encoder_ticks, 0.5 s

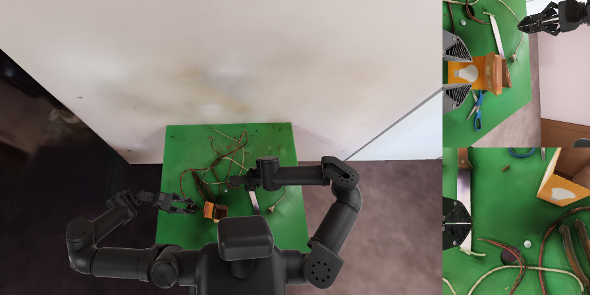R joints -97 -38 110 -123 -48 59 35, 350 -67 133, -7 14 -99, 97 25 -3, 2. L joints 67 94 21 -106 43 -36 -51, 236 207 182, -11 -91 -41, -99 12 0, 30. Camera 49 49 1361, 39 2 -92, 1 -100 -1
942,1617,3295,649,1507,2719,2450,2,2806,3115,2286,842,2538,1641,1471,30

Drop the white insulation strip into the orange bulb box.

1055,1626,3250,793,1447,2788,2319,15,2806,3115,2286,842,2538,1641,1471,30
